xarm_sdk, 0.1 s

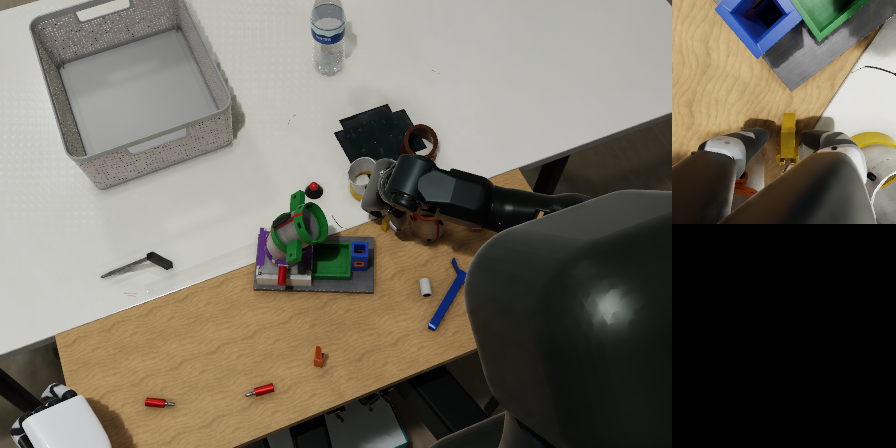R 507 -120 36, -3 -10 -99, 89 44 -7, 24, tips -21 53 216, -14 93 210, -21 60 145, -42 70 137, -64 81 133. L 376 460 110, 70 31 -64, 68 -4 73, 30, tips 24 92 185, 17 142 182, 26 99 132, 45 106 120, 66 117 112. Camera -4 184 1107, 44 -18 -88, -38 -93 0
right.set_servo_cartesian([506.7, -119.5, 36.1, -175.9, 4.3, 116.6])
right.set_gripper_position(200)
right.move_thumb(-21.2, 53.1, 216.4)
right.move_index(-14.3, 93.1, 210.4)
right.move_middle(-21.0, 59.8, 145.1)
right.move_ring(-41.8, 69.9, 136.5)
right.move_little(-63.9, 80.8, 133.4)
left.set_servo_cartesian([375.9, 460.3, 110.2, 131.3, -13.8, 101.9])
left.set_gripper_position(241)
left.move_thumb(23.8, 92.1, 185.0)
left.move_index(17.4, 142.5, 182.3)
left.move_middle(26.1, 98.6, 132.1)
left.move_ring(45.3, 106.1, 119.6)
left.move_little(66.2, 116.6, 111.9)

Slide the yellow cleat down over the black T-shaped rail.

right.set_servo_cartesian([512.3, -123.1, 43.0, -176.3, 4.9, 115.9])
right.set_gripper_position(278)
right.move_thumb(-21.2, 53.5, 216.3)
right.move_index(-14.3, 93.0, 210.3)
left.set_servo_cartesian([374.7, 478.1, 109.7, 132.6, -13.0, 104.1])
left.set_gripper_position(311)
left.move_thumb(23.9, 92.9, 184.8)
left.move_index(17.5, 141.9, 182.2)
